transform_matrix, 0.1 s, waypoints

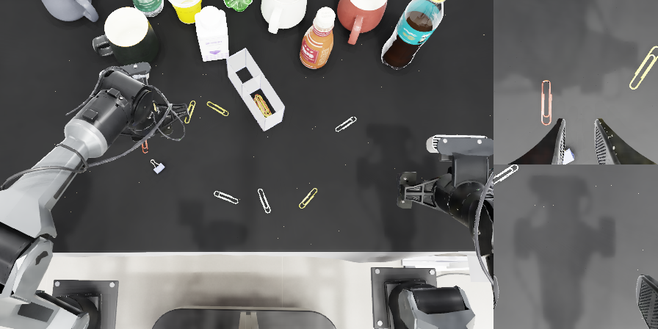R 197 -312 151, 41 -2 -91, -3 -100 1, 98. L 329 159 67, 12 0 -99, 21 -98 3, 20. Camera 54 -5 893, 24 -1 -97, -3 -100 0
right matrix: 0.912 -0.033 0.410 0.197 -0.027 -0.999 -0.020 -0.312 0.410 0.007 -0.912 0.151; gripper: 0.098
left matrix: 0.970 0.212 0.122 0.329 0.214 -0.977 -0.002 0.159 0.119 0.028 -0.992 0.067; gripper: 0.020

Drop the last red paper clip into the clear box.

right matrix: 0.912 -0.028 0.410 0.198 -0.023 -1.000 -0.017 -0.311 0.410 0.006 -0.912 0.151
left matrix: 0.974 0.193 0.117 0.324 0.193 -0.981 0.012 0.187 0.117 0.010 -0.993 0.057
